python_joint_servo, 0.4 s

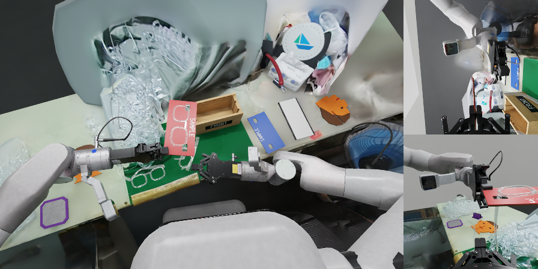R joints 40 61 -90 -115 52 -32 16, 270 17 213, 19 98 9, 98 -19 -5, 0. L joints -70 80 90 -113 30 -52 18, 307 90 283, 1 -99 -11, -4 11 -99, 3. Camera 119 20 844, 37 -5 -93, -15 -99 0
right.servo_j([0.706, 1.064, -1.568, -2.013, 0.902, -0.556, 0.287])
right.gripper.move(0.000)
left.servo_j([-1.224, 1.403, 1.566, -1.970, 0.522, -0.902, 0.310])
left.gripper.move(0.003)

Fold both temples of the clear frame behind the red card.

right.servo_j([0.727, 0.950, -1.550, -1.951, 0.915, -0.511, 0.254])
left.gripper.move(0.000)
